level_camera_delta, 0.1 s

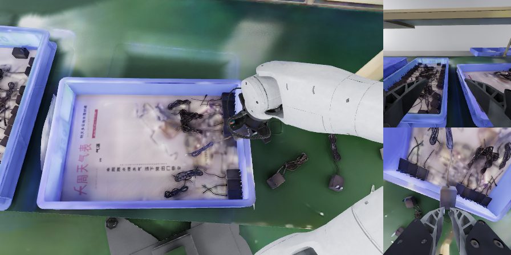R 208 706 270, 8 100 4, -39 0 92, 15. L -515 607 36, 1 25 97, 100 2 -1, 79. Camera 868, 5 93 35, 100 -5 0

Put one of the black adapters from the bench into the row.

R485507487499528502492
